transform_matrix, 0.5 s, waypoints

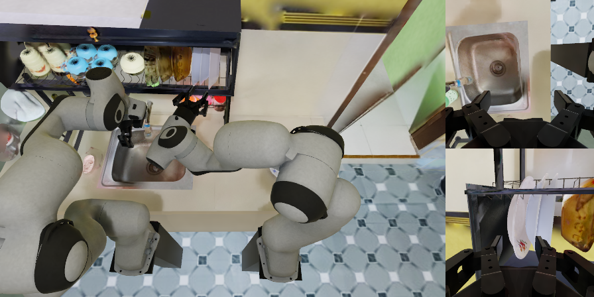R 465 56 608, 94 -34 0, 34 94 2, 45. L 328 309 494, 0 0 -100, -100 1 0, 85. Camera -172 -46 1312, 49 0 -87, 4 -100 2
right matrix: 0.003 0.343 0.939 0.465 0.022 0.939 -0.343 0.056 -1.000 0.022 -0.005 0.608; gripper: 0.045
left matrix: -0.011 -1.000 -0.001 0.328 -1.000 0.011 0.003 0.309 -0.003 0.001 -1.000 0.494; gripper: 0.085

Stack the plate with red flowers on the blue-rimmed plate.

right matrix: 0.001 0.347 0.938 0.515 0.021 0.938 -0.347 0.029 -1.000 0.020 -0.006 0.606
